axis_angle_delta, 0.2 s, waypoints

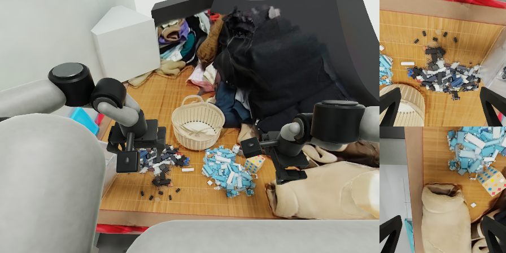R 346 -172 237, 1 1 -100, 100 2 1, 89. L 364 189 281, 2 1 -100, -5 100 0, 89. Base. Camera 64 60 687, 70 1 -72, 0 -100 -1

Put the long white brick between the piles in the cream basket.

right position: 0.0 0.0 0.0; rotation: 0.62 0.01 0.78 0.1; gripper: 8.9
base: 1.0 0.0 0.1
